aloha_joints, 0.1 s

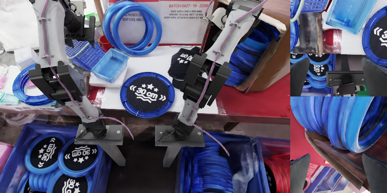R joints -33 85 97 -61 -4 -80, 306 -417 310, 58 -30 -76, 54 -56 63, 87. L joints 11 86 110 -87 5 11, 274 234 318, 47 0 -88, -1 -100 -1, 87. Camera -261 -54 762, 53 4 -84, 3 -100 -3
[0.196, 1.494, 1.927, -1.526, 0.093, 0.184, 1.00, -0.581, 1.490, 1.688, -1.067, -0.069, -1.403, 1.00]

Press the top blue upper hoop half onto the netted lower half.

[0.196, 1.494, 1.927, -1.526, 0.093, 0.184, 1.00, -0.620, 1.601, 1.729, -1.043, -0.108, -1.432, 1.00]
